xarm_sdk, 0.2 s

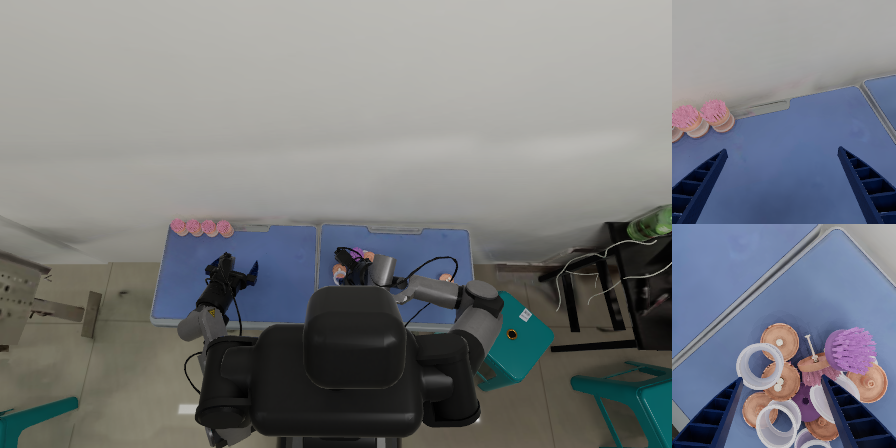R 315 -46 100, 29 30 -91, 73 -69 0, 72. L 342 323 183, 80 -19 -56, -24 -97 -1, 102. Camera 19 -4 1364, 36 0 -93, -1 -100 -1
right.set_servo_cartesian([314.9, -45.6, 100.3, 179.9, -24.7, 46.7])
right.set_gripper_position(597)
left.set_servo_cartesian([342.1, 323.4, 183.0, -179.1, -55.8, -14.6])
left.set_gripper_position(850)

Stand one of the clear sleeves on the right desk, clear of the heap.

right.set_servo_cartesian([304.3, -36.6, 100.4, 178.3, -24.6, 48.3])
right.set_gripper_position(600)
